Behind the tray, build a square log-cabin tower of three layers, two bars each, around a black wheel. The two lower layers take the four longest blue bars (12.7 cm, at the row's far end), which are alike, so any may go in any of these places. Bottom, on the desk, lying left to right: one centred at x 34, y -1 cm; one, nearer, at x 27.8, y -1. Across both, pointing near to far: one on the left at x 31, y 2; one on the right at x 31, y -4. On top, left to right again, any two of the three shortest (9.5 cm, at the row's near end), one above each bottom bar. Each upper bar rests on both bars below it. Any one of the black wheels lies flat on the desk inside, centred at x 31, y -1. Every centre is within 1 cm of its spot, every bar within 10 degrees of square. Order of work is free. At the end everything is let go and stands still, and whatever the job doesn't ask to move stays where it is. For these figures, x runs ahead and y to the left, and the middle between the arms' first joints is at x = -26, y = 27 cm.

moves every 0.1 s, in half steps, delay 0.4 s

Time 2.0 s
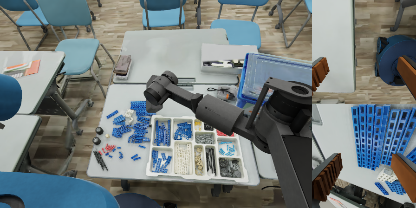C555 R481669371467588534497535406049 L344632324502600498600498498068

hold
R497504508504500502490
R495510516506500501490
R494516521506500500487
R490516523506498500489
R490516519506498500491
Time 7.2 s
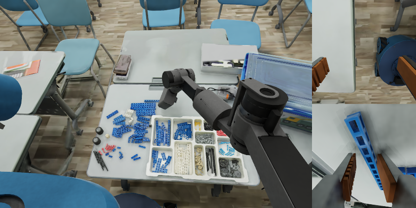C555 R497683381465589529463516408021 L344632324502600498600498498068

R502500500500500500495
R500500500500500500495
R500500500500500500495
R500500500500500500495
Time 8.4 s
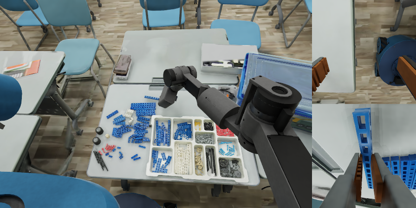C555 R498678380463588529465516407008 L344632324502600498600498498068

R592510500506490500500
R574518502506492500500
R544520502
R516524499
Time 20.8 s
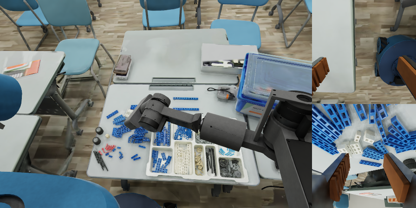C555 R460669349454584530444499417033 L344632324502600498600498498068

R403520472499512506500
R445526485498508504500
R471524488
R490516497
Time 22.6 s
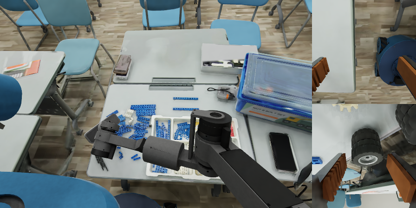C555 R423679341453581536430491430040 L344632324502600498600498498068

R500502500500500500493
R500500502500500500493
R500500500500500500493
R500500500500500500495
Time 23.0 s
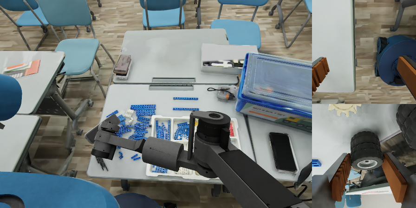C555 R422680341453581536430491429030 L344632324502600498600498498068

R500500500500500500495
R502486500500500500506
R502470500
R529454510
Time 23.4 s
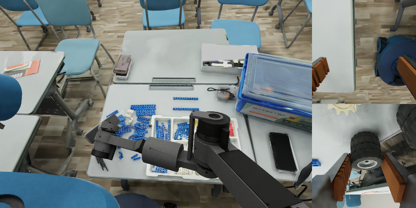C555 R422680341453581536430491429029 L344632324502600498600498498068

R558444521
R591466533
R618494540
R626502544
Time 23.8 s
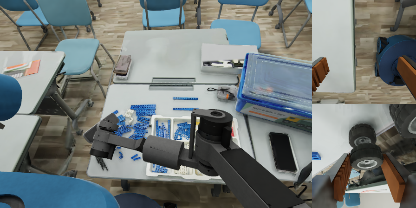C555 R423675341453580536430491429029 L344632324502600498600498498068

R624500542
R624500542
R628502542
R626500542
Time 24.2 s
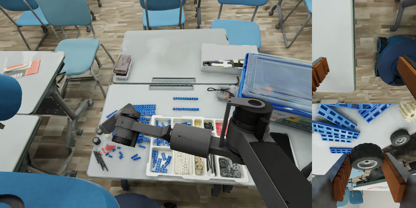C555 R443670347453581536430491429029 L344632324502600498600498498068

R622500540
R622500540
R622500538
R622502540498510500500
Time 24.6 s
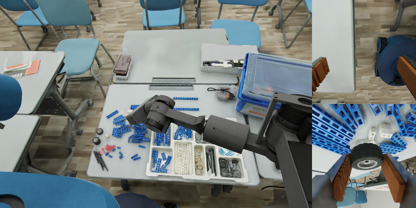C555 R469670356453581536431491429029 L344632324502600498600498498068

R618504538498516498500
R605512533495532492500
R597520532493548489500
R587526529495548488500
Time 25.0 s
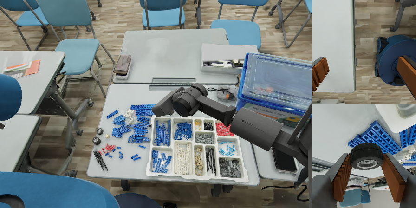C555 R495670364453581536430491429029 L344632324502600498600498498068

R576530524495548488500
R547532514495528492500
R516530505498506498500
R506516501
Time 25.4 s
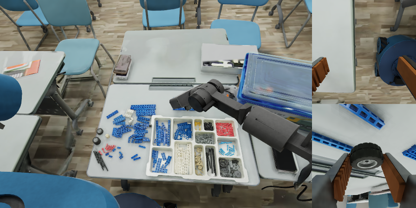C555 R518673372469584544413493452029 L344632324502600498600498498068

R502504500
hold
hold
R498510500
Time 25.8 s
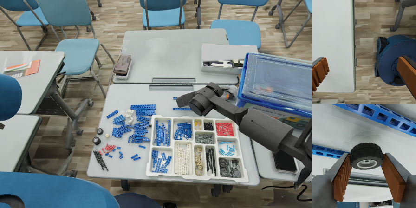C555 R527679375481587546405496469029 L344632324502600498600498498068

R498518500
R500516498
R500512500
R500506500
hold
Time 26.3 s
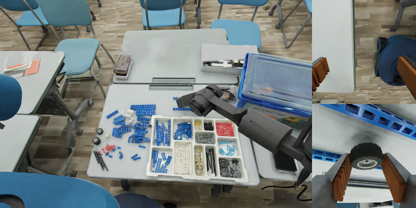C555 R527681375481587546405496469029 L344632324502600498600498498068

R500500500500500500514
R500500500500500500510
hold
hold
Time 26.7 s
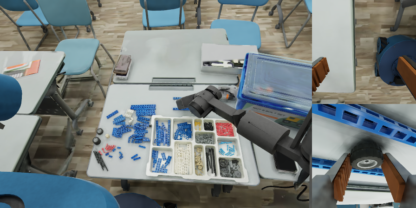C555 R527683375481587546405496469029 L344632324502600498600498498068

hold
hold
R498486500
R496474500
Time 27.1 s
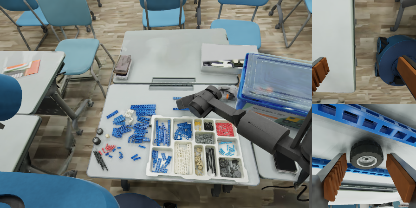C555 R527683375481587546405496469039 L344632324502600498600498498068

R468462499504486496500
R446454496505472490500
R432470498509454483495
R415490497510438481495
R411496495510434481494
R413494495510436481495
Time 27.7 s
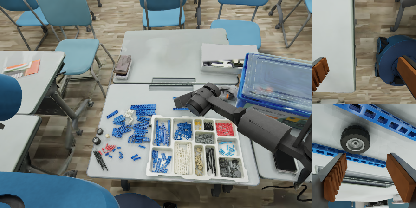C555 R523677374480587546408499462039 L344632324502600498600498498068

R413494493510436481495
R411494493510434479500
R413494495510438479495
R415492495510440481500
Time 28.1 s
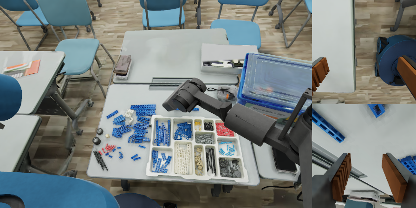C555 R505674374472587542437516424030 L344632324502600498600498498068

R435506491505462490500
R453516490502486498500
R476516496502494498500
R494514504
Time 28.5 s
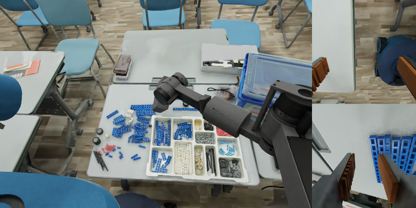C555 R487673373468588534484530406022 L344632324502600498600498498068

R500508504
hold
hold
hold
